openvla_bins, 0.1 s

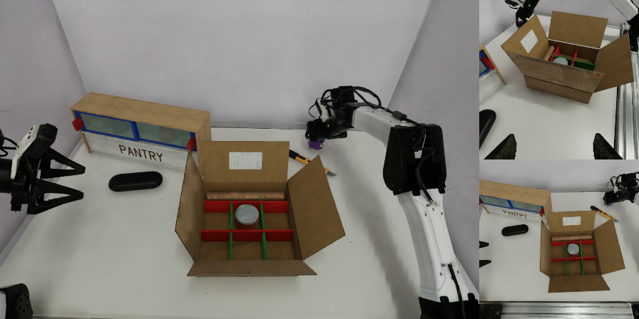R 274 -88 1020, -18 15 97, -97 13 -19, 83. L -301 41 547, 85 13 51, 32 63 -70, 67. Camera 678, 2 -74 -67

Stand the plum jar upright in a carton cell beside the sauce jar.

128 130 129 126 128 128 225 128 128 128 128 128 128 180
